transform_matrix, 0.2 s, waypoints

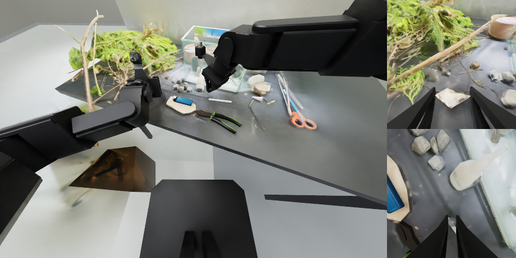R 571 -36 44, 22 22 -95, 71 -70 0, 11. L 618 205 34, 91 7 -40, 8 -100 0, 51. Base. Camera 221 24 326, 51 1 -86, 1 -100 0
right matrix: 0.669 0.711 0.215 0.571 0.677 -0.703 0.217 -0.036 0.306 0.001 -0.952 0.044; gripper: 0.011
left matrix: 0.402 0.077 0.912 0.618 0.033 -0.997 0.069 0.205 0.915 0.002 -0.404 0.034; gripper: 0.051
base: 0.000 0.000 0.000

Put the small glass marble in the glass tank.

right matrix: 0.670 0.711 0.214 0.570 0.677 -0.703 0.216 -0.037 0.304 0.000 -0.953 0.044; gripper: 0.006
left matrix: 0.402 0.076 0.913 0.618 0.033 -0.997 0.069 0.206 0.915 0.002 -0.403 0.035; gripper: 0.047
